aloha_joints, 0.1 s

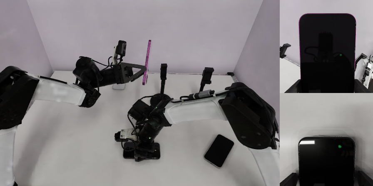R joints 57 126 87 -34 -10 -32, 234 15 14, 0 34 -94, 100 0 0, 86. L joints -35 116 72 69 51 -57, 352 -1 320, 2 -97 26, -80 14 58, 71. Camera -170 4 676, 75 1 -67, 2 -100 1
[-0.604, 2.032, 1.258, 1.209, 0.892, -0.997, 0.75, 0.990, 2.196, 1.525, -0.600, -0.180, -0.553, 0.91]

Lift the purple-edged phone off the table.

[-0.605, 2.028, 1.257, 1.206, 0.892, -0.996, 0.53, 0.983, 2.179, 1.510, -0.615, -0.186, -0.555, 0.93]
